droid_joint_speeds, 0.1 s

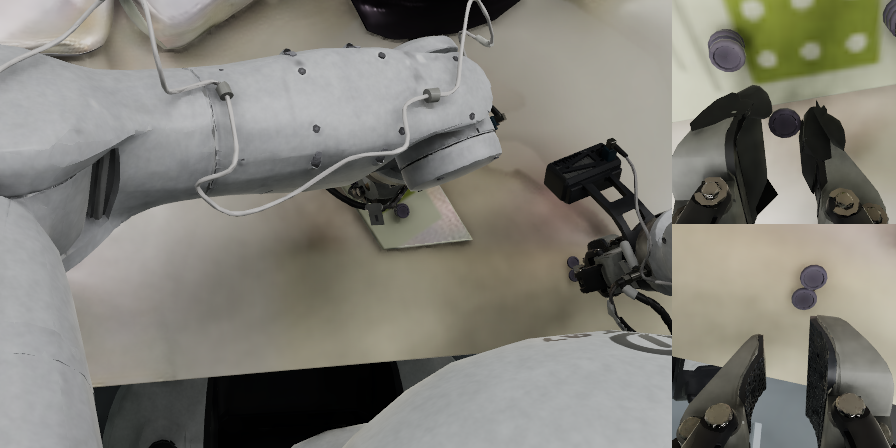R joints -25 -23 -18 -123 -14 43 50, 200 -248 53, 0 0 -100, 37 -93 0, 18. L joints 27 -79 7 -83 31 9 -72, 301 6 41, 0 0 -100, -93 -37 0, 12. Camera 139 196 842, 14 -20 -97, -3 -98 20

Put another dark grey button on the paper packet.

[-0.12, 0.08, 0.09, 0.01, 0.22, 0.14, -0.20, 0.85, -0.11, -0.16, 0.16, 0.14, -0.22, 0.21, 0.17, 0.94]
